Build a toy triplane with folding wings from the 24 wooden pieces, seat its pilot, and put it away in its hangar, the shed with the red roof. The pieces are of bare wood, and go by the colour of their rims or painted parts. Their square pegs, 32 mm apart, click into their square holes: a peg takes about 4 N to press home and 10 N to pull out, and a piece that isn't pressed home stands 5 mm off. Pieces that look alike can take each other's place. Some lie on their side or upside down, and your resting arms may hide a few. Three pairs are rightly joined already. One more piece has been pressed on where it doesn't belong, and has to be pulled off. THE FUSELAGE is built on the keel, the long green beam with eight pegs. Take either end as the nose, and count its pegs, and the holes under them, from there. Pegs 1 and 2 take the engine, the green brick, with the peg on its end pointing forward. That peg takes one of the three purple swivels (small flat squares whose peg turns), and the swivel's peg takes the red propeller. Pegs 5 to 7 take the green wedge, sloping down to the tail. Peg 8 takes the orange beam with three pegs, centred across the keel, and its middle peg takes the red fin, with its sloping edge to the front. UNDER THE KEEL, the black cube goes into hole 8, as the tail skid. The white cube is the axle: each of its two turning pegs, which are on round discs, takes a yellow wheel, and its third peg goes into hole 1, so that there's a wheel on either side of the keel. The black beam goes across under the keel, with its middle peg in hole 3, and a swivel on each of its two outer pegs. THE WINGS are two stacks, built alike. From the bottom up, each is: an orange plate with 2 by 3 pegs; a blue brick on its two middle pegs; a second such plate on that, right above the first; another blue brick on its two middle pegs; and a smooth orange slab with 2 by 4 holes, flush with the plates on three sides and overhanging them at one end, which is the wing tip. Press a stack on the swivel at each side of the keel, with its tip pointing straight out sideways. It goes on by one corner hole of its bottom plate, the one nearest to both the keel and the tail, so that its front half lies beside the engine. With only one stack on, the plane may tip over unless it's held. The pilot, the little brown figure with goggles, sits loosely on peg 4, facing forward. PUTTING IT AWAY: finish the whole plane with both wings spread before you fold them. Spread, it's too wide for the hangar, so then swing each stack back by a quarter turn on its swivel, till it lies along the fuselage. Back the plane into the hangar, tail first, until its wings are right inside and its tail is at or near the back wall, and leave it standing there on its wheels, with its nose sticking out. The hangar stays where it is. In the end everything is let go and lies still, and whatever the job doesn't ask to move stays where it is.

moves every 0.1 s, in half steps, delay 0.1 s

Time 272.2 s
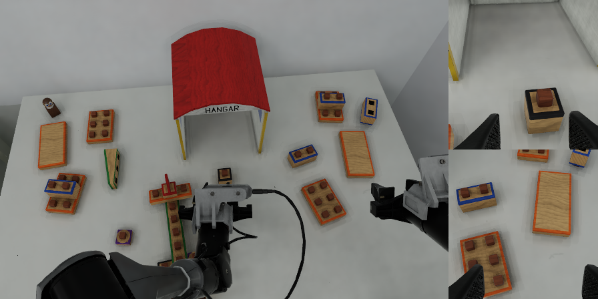C559 R573648314493570571600501510062 L493677328508546588599490496043

L436472457466524478500
L429478468466518482500
L422486476467512488500
L440502482472508495500
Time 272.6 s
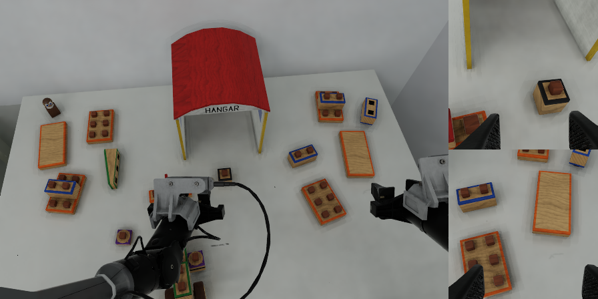C559 R573648314493570571600501510062 L483668323524556579596475488043

L437518487470502503500
L428526494465498506500
L432526497469498507500
L431528503469496509500
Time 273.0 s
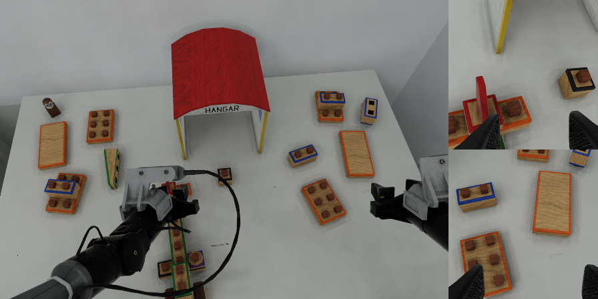C559 R573648314493570571600501510062 L472668322525566571596473491043

L429536507465496512500
L435538505465494510500
L433544505462490514500
L427554504460488516500
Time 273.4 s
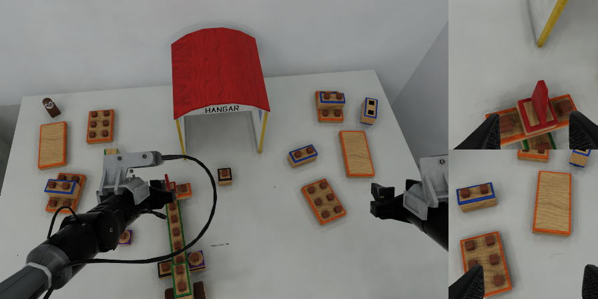C559 R573648314493570571600501510062 L461669325520575564597478496043

L433554503462488514500
L429554505462488514500
L429552507463486512500
L429552507463486512500
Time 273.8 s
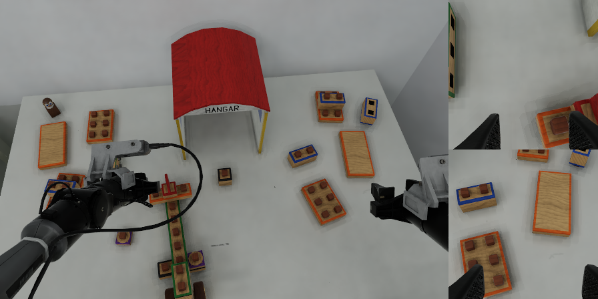C559 R573648314493570571600501510062 L450673328510584553599487503043

L435548503467486511500
L448542499471488509500
L456538493475488505500
L465534490477490504500
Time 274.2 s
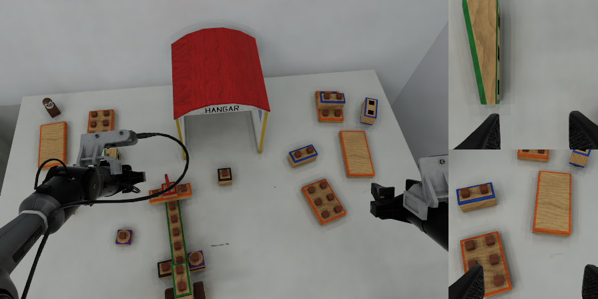C559 R573648314493570571600501510062 L440677332501589545599494509043

L471532487478490502500
L475530485480490502500
L477528486480492502500
L478528484480492502500
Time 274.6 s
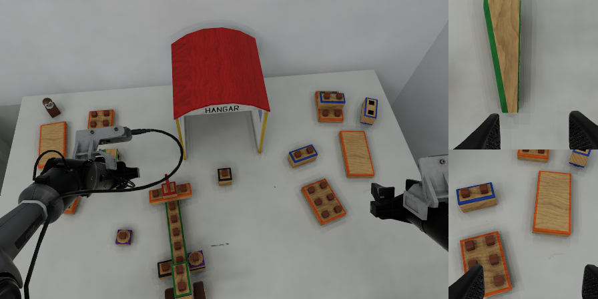C559 R573648314493570571600501510062 L437678334498591542599497512043

L478528484480492502500
L480528482480492500500
L484526480482492500500
L490524477484494498500
